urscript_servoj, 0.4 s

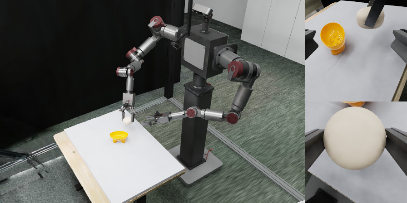R joints 148 -79 -122 -54 43 73 5, 513 -109 97, 32 34 -88, 51 -85 -15, 67. L joints 74 92 -45 -73 15 18 -19, 456 17 151, 59 -71 -40, -80 -57 -16, 82. Camera 1247 1303 1346, -46 -68 -56, -83 56 0
servoj([2.5781, -1.3711, -2.1258, -0.9376, 0.7553, 1.2812, 0.0944]) # right
rq_move(47) # right
servoj([1.2844, 1.6128, -0.7904, -1.2655, 0.2554, 0.3077, -0.3297]) # left
rq_move(1) # left

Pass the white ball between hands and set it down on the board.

servoj([2.5846, -1.4799, -2.0576, -0.9039, 0.7504, 1.2358, 0.0725]) # right
rq_move(175) # right
servoj([1.2796, 1.6090, -0.7856, -1.2713, 0.2482, 0.3137, -0.3316]) # left
